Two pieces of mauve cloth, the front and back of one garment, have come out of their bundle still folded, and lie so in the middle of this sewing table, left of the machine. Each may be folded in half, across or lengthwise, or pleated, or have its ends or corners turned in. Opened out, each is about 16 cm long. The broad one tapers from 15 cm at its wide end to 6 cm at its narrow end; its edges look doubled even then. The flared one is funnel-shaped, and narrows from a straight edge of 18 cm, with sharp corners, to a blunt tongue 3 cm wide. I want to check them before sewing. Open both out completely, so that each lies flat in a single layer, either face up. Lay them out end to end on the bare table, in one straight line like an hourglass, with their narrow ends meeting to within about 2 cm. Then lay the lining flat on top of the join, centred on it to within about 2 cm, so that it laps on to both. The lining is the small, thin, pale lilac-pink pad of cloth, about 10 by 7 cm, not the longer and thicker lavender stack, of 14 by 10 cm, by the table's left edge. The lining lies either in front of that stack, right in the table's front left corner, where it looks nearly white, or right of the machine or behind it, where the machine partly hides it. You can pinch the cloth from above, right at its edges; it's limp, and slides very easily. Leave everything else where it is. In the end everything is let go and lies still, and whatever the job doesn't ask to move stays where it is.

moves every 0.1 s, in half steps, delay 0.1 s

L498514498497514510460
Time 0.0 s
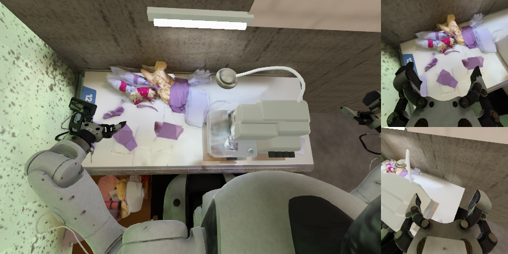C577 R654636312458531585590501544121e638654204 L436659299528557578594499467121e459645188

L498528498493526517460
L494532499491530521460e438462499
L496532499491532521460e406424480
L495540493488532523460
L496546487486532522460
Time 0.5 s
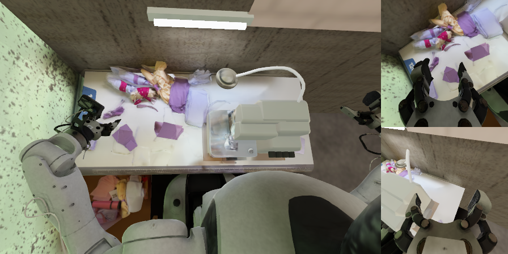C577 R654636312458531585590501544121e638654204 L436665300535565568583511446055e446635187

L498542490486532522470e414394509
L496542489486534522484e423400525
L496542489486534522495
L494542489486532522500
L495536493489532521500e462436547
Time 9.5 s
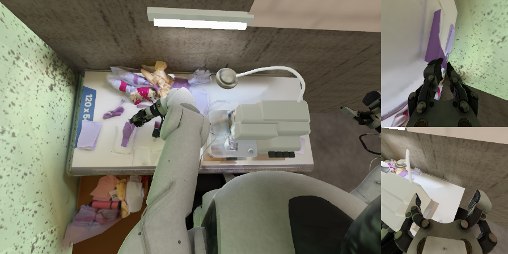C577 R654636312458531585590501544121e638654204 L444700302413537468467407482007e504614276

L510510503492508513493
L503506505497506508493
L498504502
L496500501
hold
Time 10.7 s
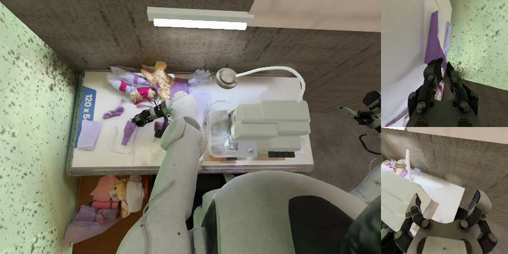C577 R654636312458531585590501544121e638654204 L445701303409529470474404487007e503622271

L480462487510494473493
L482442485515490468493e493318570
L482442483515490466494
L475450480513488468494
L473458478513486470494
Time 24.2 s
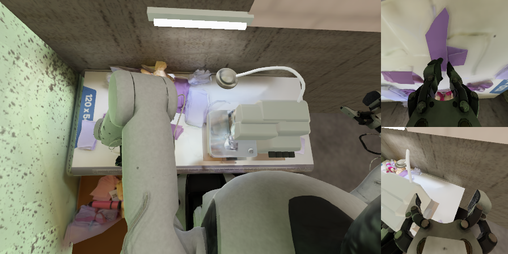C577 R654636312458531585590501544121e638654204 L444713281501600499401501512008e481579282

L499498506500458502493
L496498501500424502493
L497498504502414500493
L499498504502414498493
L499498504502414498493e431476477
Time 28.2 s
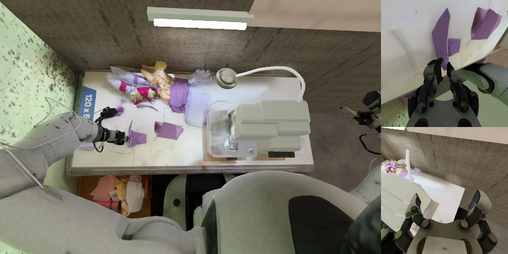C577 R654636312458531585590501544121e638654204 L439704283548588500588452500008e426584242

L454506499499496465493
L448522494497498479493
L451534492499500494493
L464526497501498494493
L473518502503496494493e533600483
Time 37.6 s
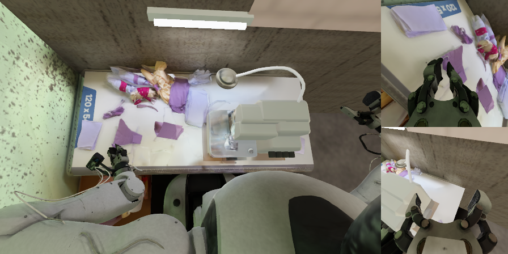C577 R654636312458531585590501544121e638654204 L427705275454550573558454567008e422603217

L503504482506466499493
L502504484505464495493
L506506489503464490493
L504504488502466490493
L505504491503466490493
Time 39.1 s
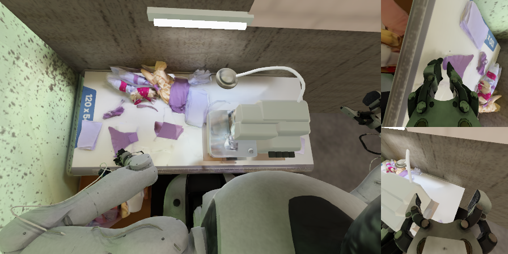C577 R654636312458531585590501544121e638654204 L428711265439575524467448578008e423609212

L491500493501484470493
L491502493501484468493
L490498497500492484493
L488494500
hold
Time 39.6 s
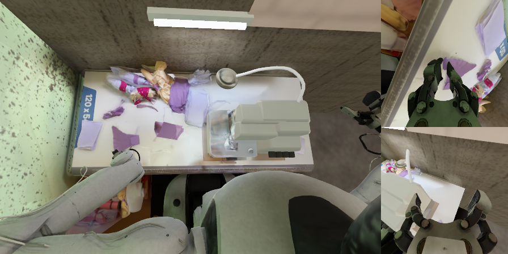C577 R654636312458531585590501544121e638654204 L428712263456588519447457573008e420599210

hold
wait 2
L498496500500500500514
L498494500500500500511
L500484500504502486507
L504478501507506471500
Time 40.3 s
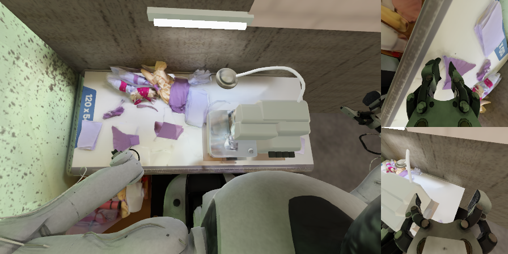C577 R654636312458531585590501544121e638654204 L428711263458589520446458573017e420596210

L494470497507508469500
L494470497507508469500
L496472497507510469500
L494476497507508469500
L507480507501512478500
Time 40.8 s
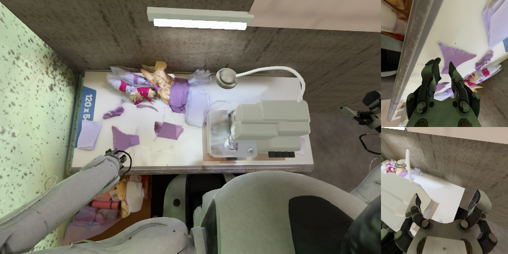C577 R654636312458531585590501544121e638654204 L430705264490595529441471575017e419578209

L522482517498518488500
L545486537497522493500
L552494544494524501500
L563498548496524501500
L563498548496522501500
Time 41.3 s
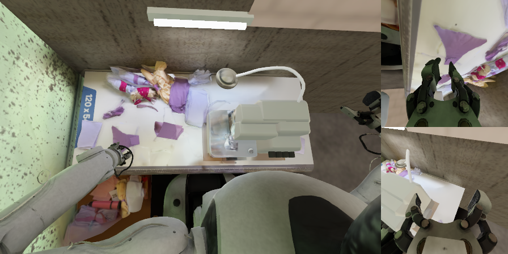C577 R654636312458531585590501544121e638654204 L439702270502597524454479586017e419579209

L563500548493522503500
L563498550496522501500
L563498550496522501500
L559500550494522501500
L563498550496522501500
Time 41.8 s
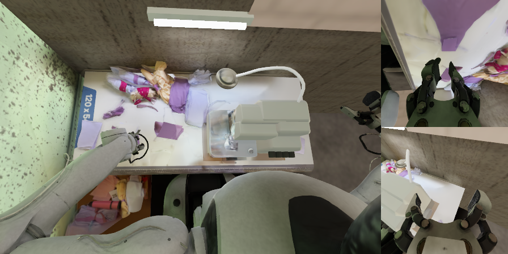C577 R654636312458531585590501544121e638654204 L454703280503599516474485596017e420596213

L559498550496522501500
L563498548494522501500e529580537
L561500548494520501500e532572543
L565500548494520499500
L562500546493522503500
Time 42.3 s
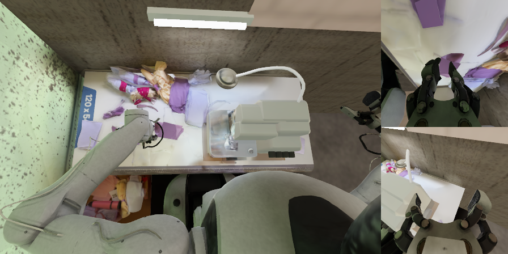C577 R654636312458531585590501544121e638654204 L470703292502600508497492600017e427614223

L558500541496520501500
L540500528496514499500e517504547
L529500521496510501500e511492546
L525498522497510504500
L529500521498512502500
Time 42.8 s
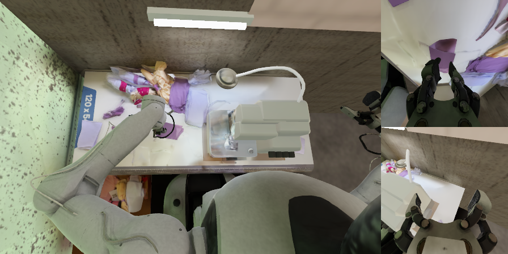C577 R654636312458531585590501544121e638654204 L479703299501600504510496599017e432619235

L524500516496508499500
L520500513496506499500e507480535
L515500510e501472535
L509500509500506502500
L507500507
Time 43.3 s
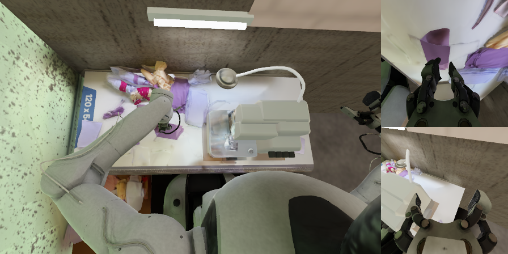C577 R654636312458531585590501544121e638654204 L484703303501600501516499599017e435618243

L511500508498504500500
L511500508498504502500e506480527
L509502505e502472529
L503500505
hold
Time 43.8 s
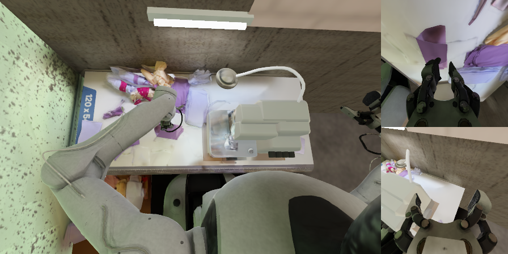C577 R654636312458531585590501544121e638654204 L486703304500600500519500598017e436615247

hold
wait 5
L496514501500504500500
L491528503
L490532500498504500500
L492526499e502486514
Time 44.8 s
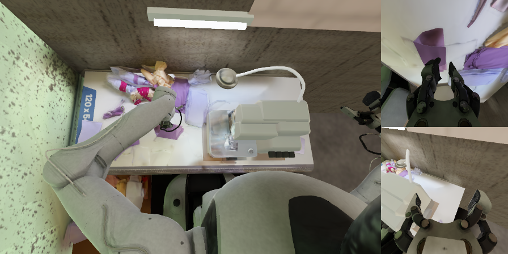C577 R654636312458531585590501544121e638654204 L486706305500600501521499598017e437615248

L494520499e501478518
L490512502
L493512503502502502500
L498512502
L498514498e504484517
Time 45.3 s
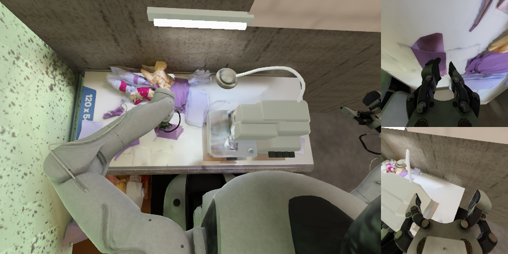C577 R654636312458531585590501544121e638654204 L485711305500600501523499597017e438613250

L498516498e503480519
L494508501
L496502501
hold
hold
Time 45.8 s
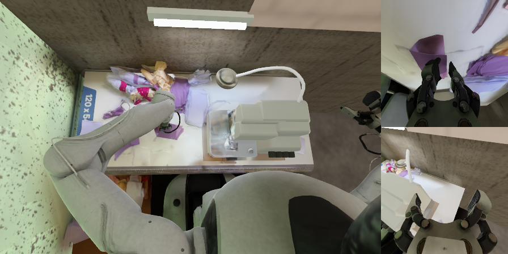C577 R654636312458531585590501544121e638654204 L485713305500600500523500597017e438611252

hold
L500500500500502500482
L500500500500502500482
L498500500500500500493
hold
hold
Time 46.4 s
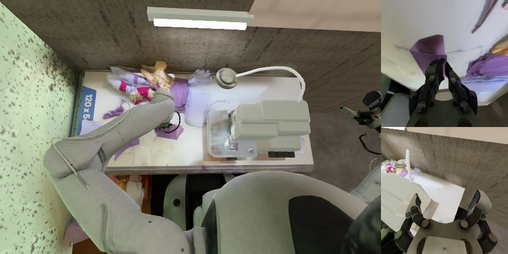C577 R654636312458531585590501544121e638654204 L485713305500600500523499597000e438611252

hold
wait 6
L500502500500500500518
L500502500500500500518
L500504500498500500513
L502504500e505484517
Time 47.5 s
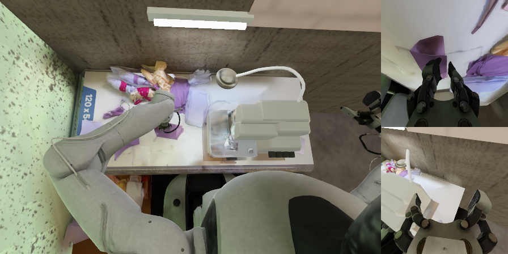C577 R654636312458531585590501544121e638654204 L484713305500600500523500597016e438611252

L504502501e504482515
hold
hold
hold
hold
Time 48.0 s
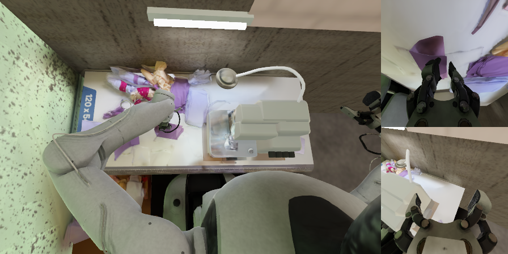C577 R654636312458531585590501544121e638654204 L484713305501600500523500597016e439609254

hold
hold
hold
L500500500502500500483
L500500500502500500483
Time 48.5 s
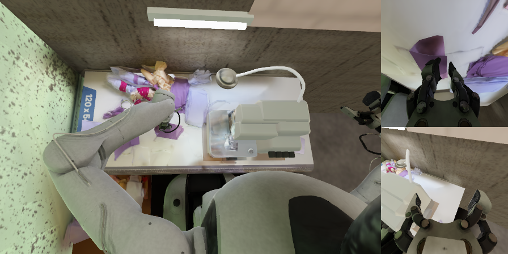C577 R654636312458531585590501544121e638654204 L485713305501600500523500597012e439609254

L498500498500500500493
L496502499500500500493
L498500500500500500493
hold
hold
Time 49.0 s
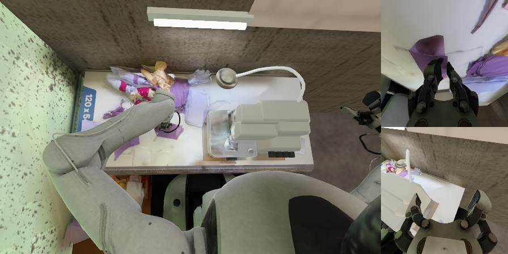C577 R654636312458531585590501544121e638654204 L485713306501600500523499597007e439609254

hold
hold
L519486495500516502493
L536472489501532504493
L546472489502538502493
L545482483502540500493e510474526
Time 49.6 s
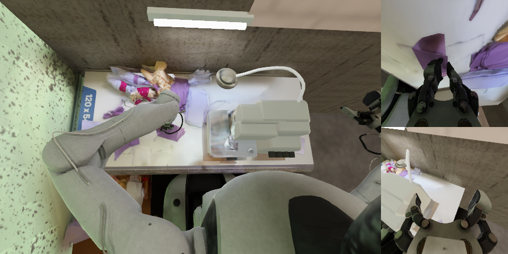C577 R654636312458531585590501544121e638654204 L489710304499600500537500593007e439608255

L543488480502540500493e512468528
L540486480502540502493
L540486480502538500493
L542488478502538500493
L538488477502538498493e516468527
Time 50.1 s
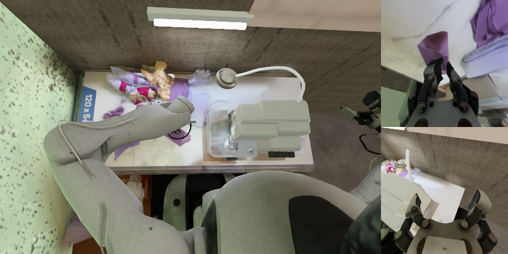C577 R654636312458531585590501544121e638654204 L499707298498600502567500574007e441603260

L536488477503538496493e516458529
L525486482504540499493
L527486480505540497493
L528486478505538497493
L528486478505538497493e522454526
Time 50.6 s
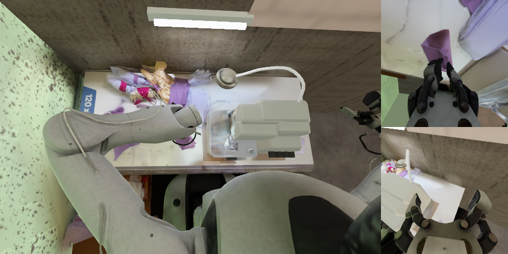C577 R654636312458531585590501544121e638654204 L507704292502600504588496547007e444596264

L518490487502522498493e524454528
L507490493504524499493
L512488490505532493493
L513484482503536490493
L508484485504536488493e505452505
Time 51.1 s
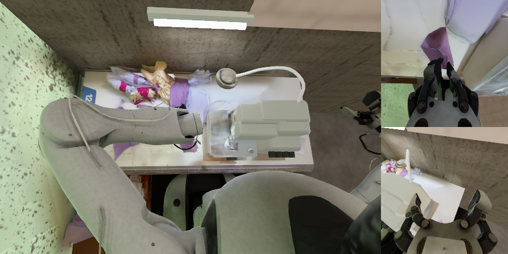C577 R654636312458531585590501544121e638654204 L511702287509599506597490521007e447587268

L504484486504536488493e506454503
L502484486505536493493
L503490490503520496493
L500496498500506498493
hold
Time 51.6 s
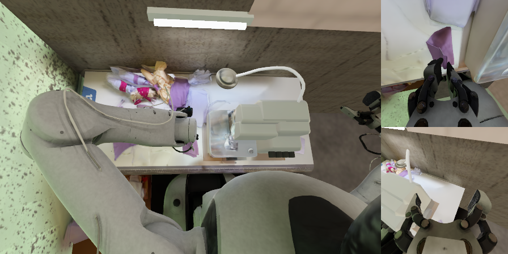C577 R654636312458531585590501544121e638654204 L513698283518598505598483496007e447579268

hold
hold
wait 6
L486488500500502486493
L472478500500502472493
L454476499501500470493
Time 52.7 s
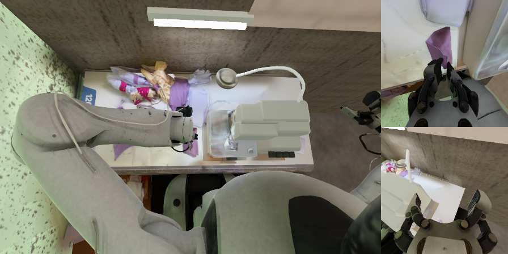C577 R654636312458531585590501544121e638654204 L512697284526596505596474493007e443578264

L454478499501500468493
L443482499501498468493
L433484502501494468494
L427500503498492475494e453524422
L423516502498492484494e468530443
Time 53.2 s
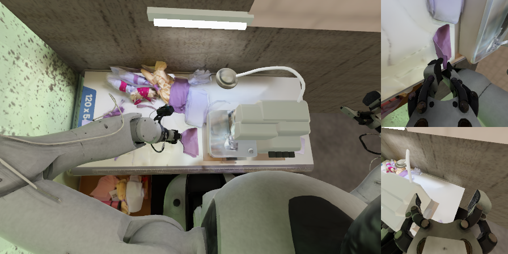C577 R654636312458531585590501544121e638654204 L499691283554584505584446493007e428577246

L443518501500492488494
L448528498497492495494
L444538497494494501494
L444540497493494503494
L458542498495496509494
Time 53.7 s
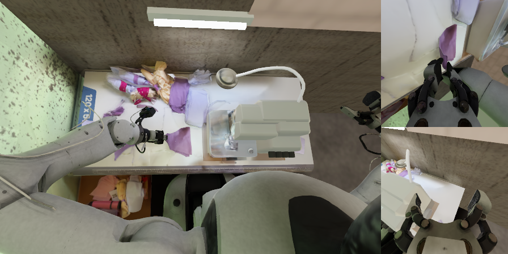C577 R654636312458531585590501544121e638654204 L484697284560580506580440498007e425582239

L470542495496496514494
L478538497496498512494e505516509
L483528495495498509494e503514507
L490522500497498510494
L496520501496500512494
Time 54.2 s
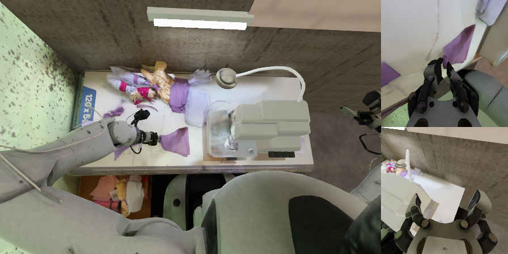C577 R654636312458531585590501544121e638654204 L477706283551586505586448503007e426585242

L498518500498500510494
L498516500499500508494
L498514498497500508494
L498514500497500506494
L498514500499498506494
